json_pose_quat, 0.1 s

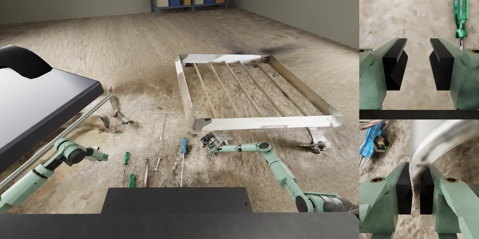R 626 -249 71, 36 62 -69, 34 -78 -52, 6. L 517 447 146, 30 -1 -95, 0 -100 0, 22. Base. Camera 105 -1 957, 67 -1 -74, -1 -100 1
{"right": {"position": [0.626, -0.249, 0.071], "rotation": [0.314, -0.914, -0.107, -0.236], "gripper": 0.006}, "left": {"position": [0.517, 0.447, 0.146], "rotation": [0.003, 0.989, -0.002, 0.151], "gripper": 0.022}, "base": [0.000, 0.000, 0.000]}

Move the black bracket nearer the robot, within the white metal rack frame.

{"right": {"position": [0.624, -0.251, 0.074], "rotation": [0.312, -0.913, -0.109, -0.240], "gripper": 0.000}, "left": {"rotation": [0.003, 0.989, -0.001, 0.150], "gripper": 0.024}, "base": [0.000, 0.000, 0.001]}
